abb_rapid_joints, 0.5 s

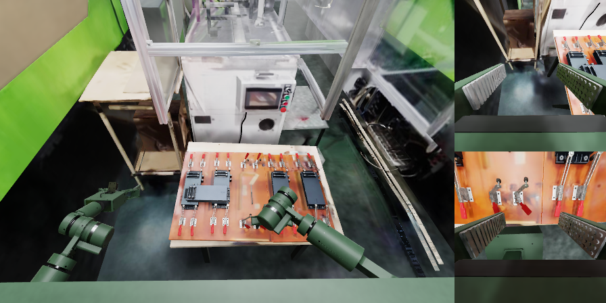R joints 120 -105 43 54 6 -81 -131, 469 -171 102, 14 0 -99, -3 -100 0, 85. L joints -77 -90 106 -102 20 44 -21, 604 413 202, 74 0 -67, -2 -100 -1, 85. Torso joints 295. Base. Camera 113 4 984, 66 -1 -75, -1 -100 0
T_ROB_R: MoveAbsJ [119.9,-105.4,43.5,54.4,5.9,-80.7,-130.9], vmax, fine, tool0;
T_ROB_R: g_MoveTo 85.2;
T_ROB_L: MoveAbsJ [-77.5,-90.1,105.8,-102.4,19.7,44.4,-20.9], vmax, fine, tool0;
T_ROB_L: g_MoveTo 85.2;
Set_torso [295.0];
Set_base [0.0,0.0,0.0];

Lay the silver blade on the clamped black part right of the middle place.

Set_base [24.5,7.0,-0.1];
